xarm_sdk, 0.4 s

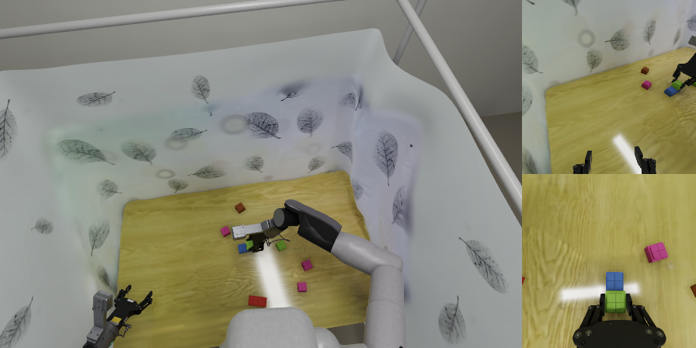R 411 54 45, -5 50 -87, 99 10 1, 31. L 257 427 146, 76 -30 -57, -36 -93 0, 70. Camera 61 16 1225, 48 -2 -88, -9 -100 -2
right.set_servo_cartesian([410.9, 54.0, 45.0, 179.7, -30.0, 96.1])
right.set_gripper_position(374)
left.set_servo_cartesian([256.8, 427.3, 145.9, 180.0, -54.9, -21.3])
left.set_gripper_position(850)

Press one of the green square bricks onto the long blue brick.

right.set_servo_cartesian([410.4, 53.1, 37.7, 179.6, -29.9, 96.0])
right.set_gripper_position(0)
